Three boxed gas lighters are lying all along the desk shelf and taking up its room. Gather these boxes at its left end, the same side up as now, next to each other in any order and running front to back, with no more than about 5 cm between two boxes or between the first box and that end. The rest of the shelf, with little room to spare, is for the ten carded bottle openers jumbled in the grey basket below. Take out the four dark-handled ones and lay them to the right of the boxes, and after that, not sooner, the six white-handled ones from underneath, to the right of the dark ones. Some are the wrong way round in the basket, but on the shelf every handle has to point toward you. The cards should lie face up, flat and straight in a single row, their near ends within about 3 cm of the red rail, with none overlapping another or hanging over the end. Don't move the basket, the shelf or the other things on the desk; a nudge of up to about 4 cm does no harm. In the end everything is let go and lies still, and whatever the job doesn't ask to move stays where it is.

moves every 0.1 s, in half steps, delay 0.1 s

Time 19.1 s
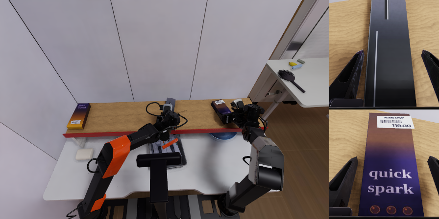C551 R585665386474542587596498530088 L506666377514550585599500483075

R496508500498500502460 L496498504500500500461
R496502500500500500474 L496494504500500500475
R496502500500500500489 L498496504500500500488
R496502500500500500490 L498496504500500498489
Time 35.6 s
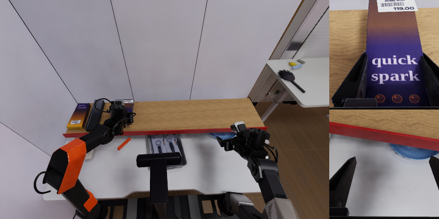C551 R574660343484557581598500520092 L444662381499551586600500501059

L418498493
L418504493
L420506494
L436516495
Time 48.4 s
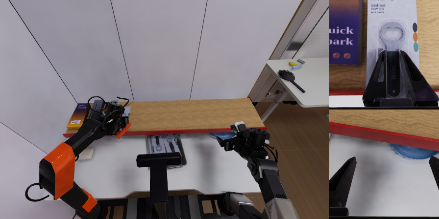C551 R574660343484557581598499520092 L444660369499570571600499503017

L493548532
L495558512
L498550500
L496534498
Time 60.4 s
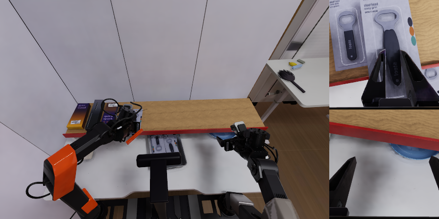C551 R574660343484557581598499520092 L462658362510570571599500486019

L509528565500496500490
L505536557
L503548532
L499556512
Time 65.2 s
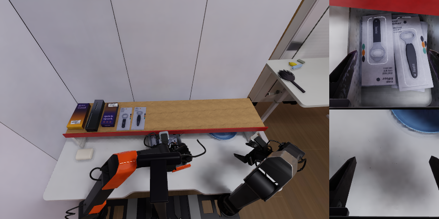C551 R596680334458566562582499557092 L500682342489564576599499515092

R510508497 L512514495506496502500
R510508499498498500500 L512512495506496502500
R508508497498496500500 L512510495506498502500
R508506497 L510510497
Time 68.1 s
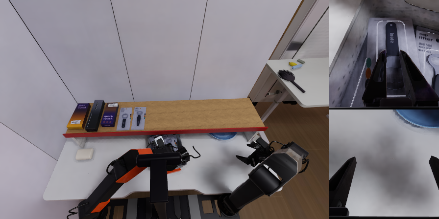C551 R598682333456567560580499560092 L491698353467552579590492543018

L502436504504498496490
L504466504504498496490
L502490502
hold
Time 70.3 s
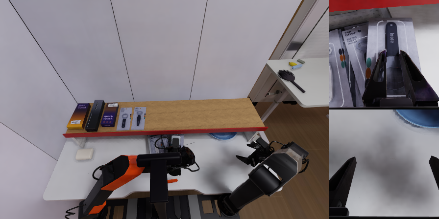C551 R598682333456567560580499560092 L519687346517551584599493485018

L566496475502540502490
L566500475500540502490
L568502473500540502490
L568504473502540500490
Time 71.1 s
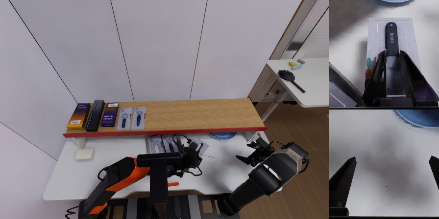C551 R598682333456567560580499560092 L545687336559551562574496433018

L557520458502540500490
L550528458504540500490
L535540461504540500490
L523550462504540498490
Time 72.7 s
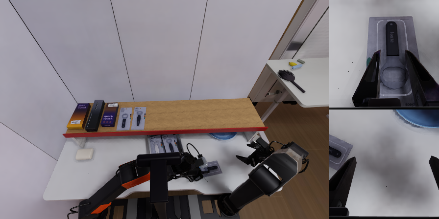C551 R598682333456567560580499560092 L559708319587547516519500402031

L498506500
L494490498
L490474497
L480450496
L474428496
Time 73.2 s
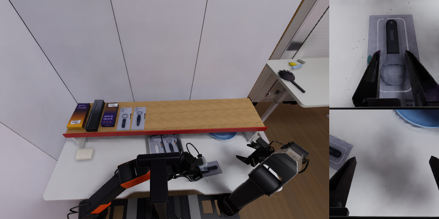C551 R598682333456567560580499560092 L558706318586549516518500402031

L484444497
L494472500
hold
L498506498
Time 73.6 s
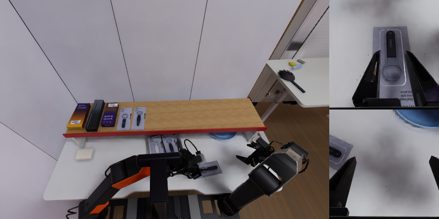C551 R598682333456567560580499560092 L555697318587547516518500402031

hold
hold
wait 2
R488504495500490500500 L485490511500484502540
R477508492500480502500 L470480522500470504540
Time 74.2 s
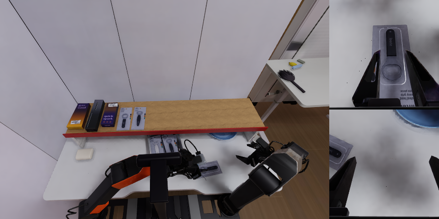C551 R598682333456567560579498561092 L555698319586548518520500402038

R471510492500474504500 L462468525498464504540
R469512491500472504500 L462460521498466502528
R469512491500474504500 L462464521498466502516
R467512489500474504500 L460470521498464502505
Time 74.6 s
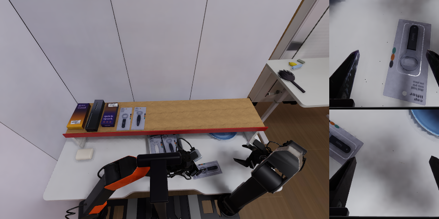C551 R593683331446566552568498573092 L547694325577551538544500410089

R465512489498472504500 L460472521498464502500
R465512489498472504500 L460472521498466502500
R465512489498472504500 L460476523496464502500
R463514487498472504500 L460478523496464502500
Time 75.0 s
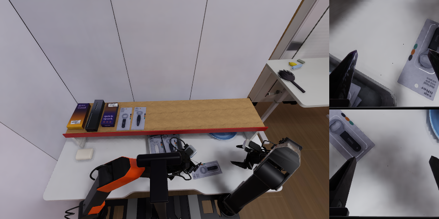C551 R587685329437566542553497585092 L538691331562555556566500425092

R463514487498472504500 L458482521498464502500
R463512487498472504500 L458484521498464500500
R465512487498470504500 L459488517498466500500
R465512487498470504500 L457490515498464500500
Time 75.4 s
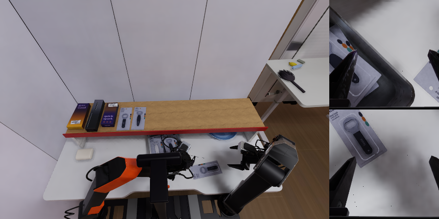C551 R580688327429565527534497594092 L527689336542557570586500448092

R463512487498472504500 L457490513498464500500
R463512485498472504500 L459490511498464500500
R465512485500470504500 L459492509498464498500
R465512485498470504500 L461494507500464500500
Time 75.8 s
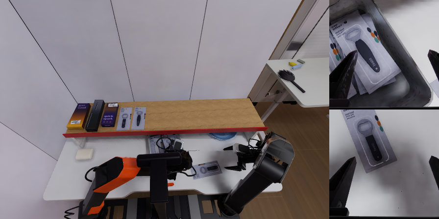C551 R574690325425564514516497599092 L517688339522559578596499474092

R465512485496472504500 L461498507500466502500
R467510487498472504500 L465498505500468500500
R477506490498480502500 L480496502500480500500
R479506490498484502500 L484496503500482500500
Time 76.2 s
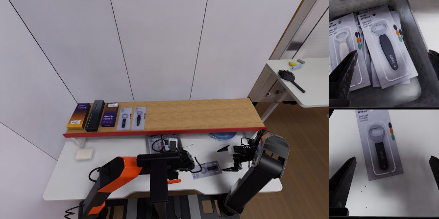C551 R570691323423563502501498600092 L510688340506559580600500493092

R479506490498482502500 L480496502500480498500
R479506490498482502500 L482496503500482500500
R485506493498488502500 L490496503500488500500
R487506493500490502500 L492496501500490498500
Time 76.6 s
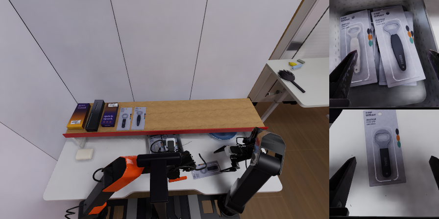C551 R566692322422563494491499600092 L507688340496560580600500505092

R487506493500488502500 L488498501502486498500
R485506493500486500500 L486498503502486500500
R485506493500486500500 L488498503500486500500
R488504495500488500500 L492498501500490498500
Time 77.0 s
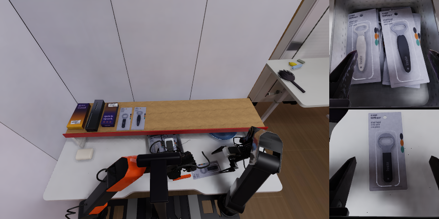C551 R564693321423562488484499599092 L504688340489560580599500514092

R492502497498494500500 L498496504
R496502498
hold
hold
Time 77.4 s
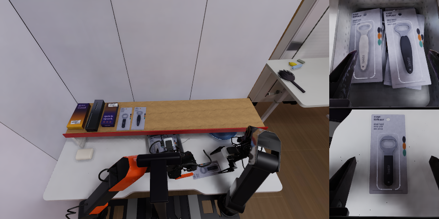C551 R563693320423562485480499598092 L503687340487560579599499517092

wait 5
R492516497500500502460 L509514509496500500460
R486532495500500504460 L519528516492498499460
R481542490498500506460 L524538522490498499460
R479544488498500506475 L524540522490500499476
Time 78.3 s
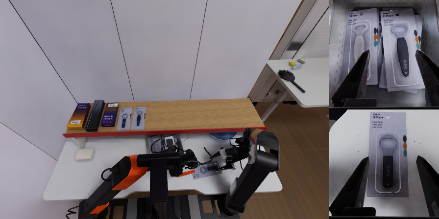C551 R562697320423562485480498598053 L505690342487562578598498518053

R483544489498500504487 L524538522490500497488
R485542489496500504500 L524536522490500497500
R491532493 L517536515
R494524494 L507540509
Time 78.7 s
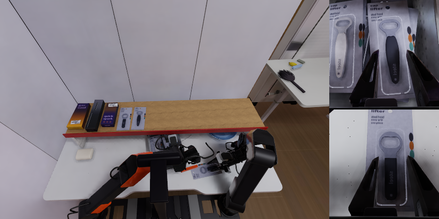C551 R559706319422560485480498598034 L510697346488567574598498519035

R498518496 L502532500
R498514498 L498526498
R500508498500500500466 L500514498498500500465
R502508500500498498466 L500506498498500500465
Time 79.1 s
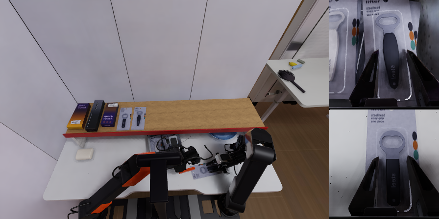C551 R558708318420558484481500598020 L510702347487567573598498519021

R504508504502498498480 L500504498498500500479
R504508502502498498483 L502504498500502500482
R504508500502498498483 L502504500500502500482
R504508502502498498483 L500504498498500502482
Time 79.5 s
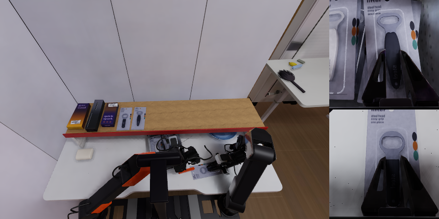C551 R558708318420558484481500598018 L510702347488567573598497519018

R504492502 L500484498
R504476502 L502466500
R504452502 L502438502
R502434504 L504418502
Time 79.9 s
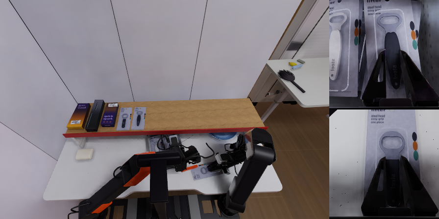C551 R558706318421558483480502598017 L510699347486568572598501518018

R502456504 L506442502504500494490
R502482504506502498490 L506474502504500494490
R500494502
hold
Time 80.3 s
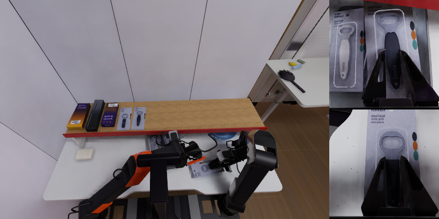C551 R558699318421559483479500598017 L510690347487568572598499519018

hold
hold
hold
hold
hold
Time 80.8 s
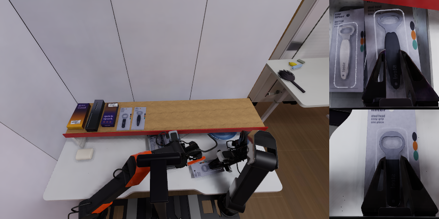C551 R558699318421559484480499598017 L510690347487567573598499519018

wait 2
L485498491500504500490
L469496483500506500490
L454490474498508500490
L452488472498510500490
L442488467500510500490
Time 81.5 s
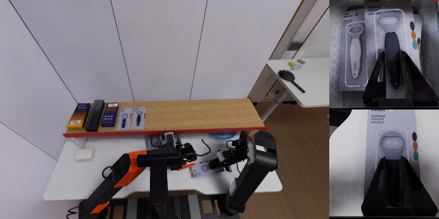C551 R558699318421559484480499598017 L503690344490567573599499514018

L437492465500510500490
L433490463498512500490
L433488463498512500490
L433488463500512498490
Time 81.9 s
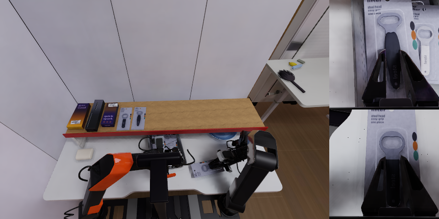C551 R558699318421559484480499598017 L492689339494567574600499508018

L435488461500512498490
L433488459500512500490
L435486461500512500490
L439480461502512498490
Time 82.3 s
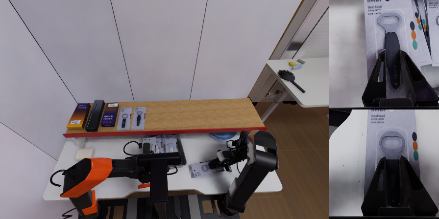C551 R558699318421559484480499598017 L479687332500567574600500501018

L441474461502510498490
L447460464504508498490
L451450466506508498490
L466438477506504496490
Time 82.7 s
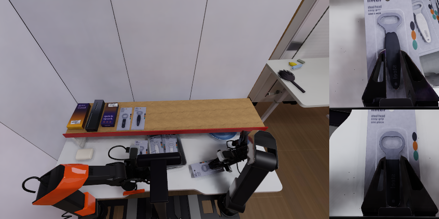C551 R558699318421559484480499598017 L467680324505565576600500494018

L475430486506500496490
L496424506508496497490
L507426519510494497490
L519442540508492497490
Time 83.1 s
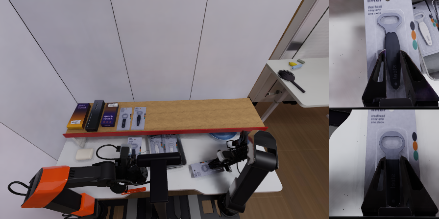C551 R558699318421559484480499598017 L464668323504562579600500495018

L526462556504490498490
L527480568502490500490
L528486570500492498490
L526488572498494498490
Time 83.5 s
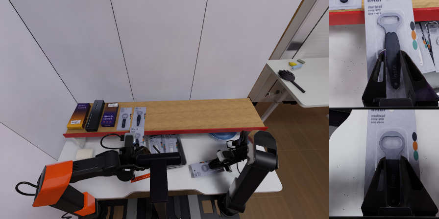C551 R558699318421559484480499598017 L469661335499559581600500500018

L524486574496496498490
L524486574496498498490
L524488576496500498490
R491476507500510500490 L524490576496500498490
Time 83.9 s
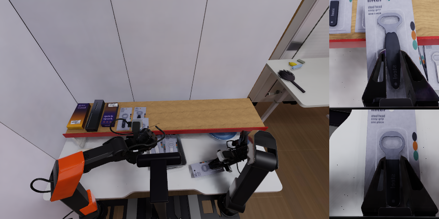C551 R558699318421559484480499598017 L473659347499562579600500500018

R481452515500522502490 L522492576496500498490
R472438518504526500490 L524498574494502500490
R469436516506524498490 L522500574494502500490
R469440514510520499490 L524508576496502500490
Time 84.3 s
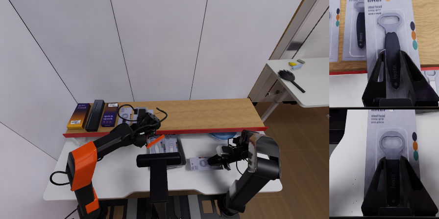C551 R554689322418557497500505600017 L479658362502565576600500498018

R469444514512518499490 L522512576496504500490
R471450512510516499490 L519526566
R471452510510514499490 L516534555496502500490
R473456510510512499490 L510546531
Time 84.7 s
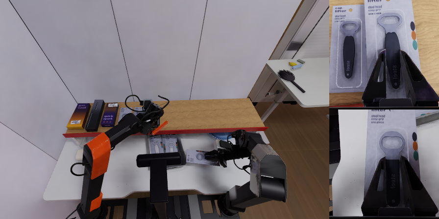C551 R549680325419558510515504599017 L482662373503567574600500496018

R473458508510512499490 L503552514
R473460508510512499490 L498544502
R473458508510512499490 L498528498
R471458510508512501490 L498510500500500498515
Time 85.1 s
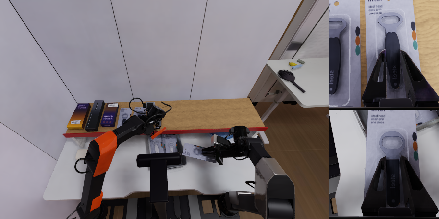C551 R544672328421558522529503596018 L484671376503567574600500496018

R471458512508514501490 L498506500500500500515
R469458514508516499490 L498504500500500500511
R465456515510516501490
R458456521510518501490 L498490494
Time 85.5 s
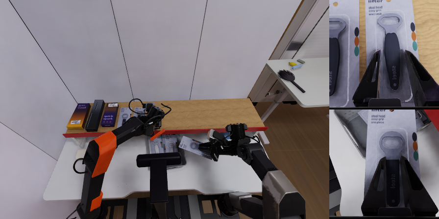C551 R540665332426557535544502590018 L484671377504566575600499496031

R456460527506522500490 L499476488
R449466534506524500490 L500450480
R445472540506526500490 L502430478
R442484546502526498490 L494446471502502496540
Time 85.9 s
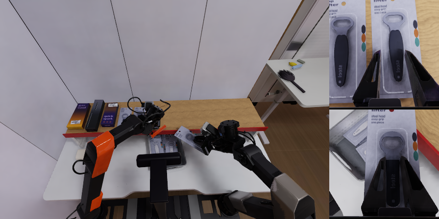C551 R533658340436556553564500577018 L482664373502568573600501496031

R440492549500528498490 L484472469504502496540
R439498555498530498490 L473496462502500500540
R439502555498528498490 L471496460502500500529
R439504557498530498490 L471492458502500500516
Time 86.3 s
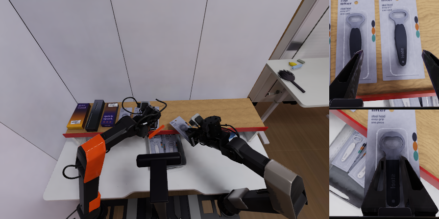C551 R526656349450557565579500561018 L478661368503567574600500496081

R441508557498532498490 L471490460504500498505
R439514557496530496490 L471492460
R441518557496530496490 L469494459
R441522559496532496490 L469494461502500498500
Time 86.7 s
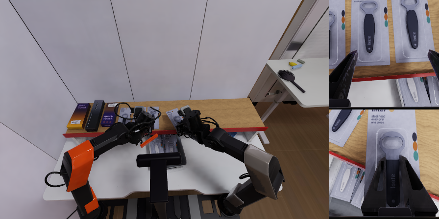C551 R518655361467556576592501539018 L472660361503566575600500496092

R441524559496532496490 L471494462
R441532559496532496490 L471498462504500498500
R443538560496532496490 L469498461
R450552548496524494490 L469506461
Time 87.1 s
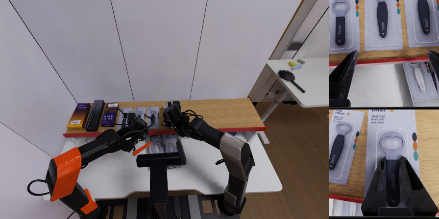C551 R510656372487557581599502514018 L466660354502564576600500497092

R455560539498518496490 L469508465504502498500
R472570520496508496490 L469516467
R483568509 L466520469
R494550500 L468522471502502500500
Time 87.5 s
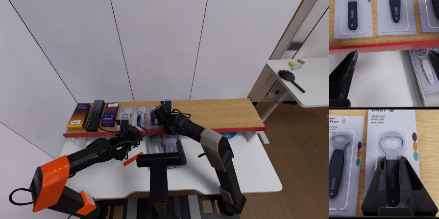C551 R504666378497558581600501503018 L460662347503563577600499497092

R498532498 L468524473
R498512498502500498515 L466526473504502500500
R500508498500500498515 L468526475
R498506498500500498512 L466528475
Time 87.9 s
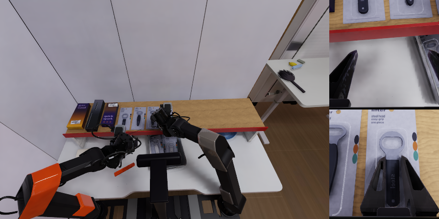C551 R504670378497558581600501503024 L454667342504562578600499495092

R498506498 L468528475502502500500
R499492492 L466528477
R499480488 L468524479504500498500
R497482488 L479516486
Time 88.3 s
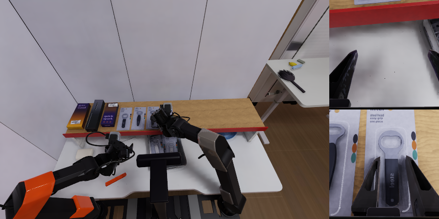C551 R504670378498559581600500503031 L448673338504561579600500495092

R495476492 L487512489
R497476490 L491508493
R497474490 L491508493
R497478492 L490504495
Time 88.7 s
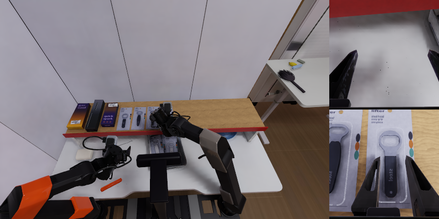C551 R504666376498559581600499503031 L445675336504560580600500495092

R496480494 L492504495
R496482494 L494504496
R496484494 L494504496502502500500
R496484494 L492504495
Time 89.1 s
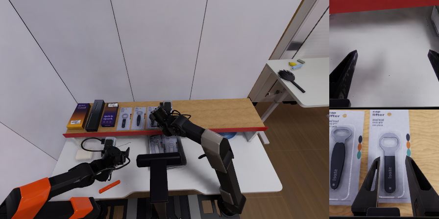C551 R504662375498559581600500503031 L444677335504560580600500495092

R496490496 L494502498
R494496498
R496500498
hold
